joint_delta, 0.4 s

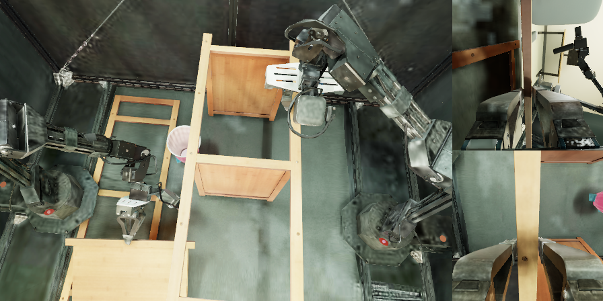R joints -33 8 -32 4 115 -121, 189 -153 337, -7 0 -100, -1 100 0, 21. L joints 21 9 46 120 -84 -123, -105 216 109, -93 1 -37, -37 -1 93, 9. Camera -155 -27 890, 38 2 -93, 9 -100 1

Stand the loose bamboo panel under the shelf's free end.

R497500508501496504479 L513457495491473466491
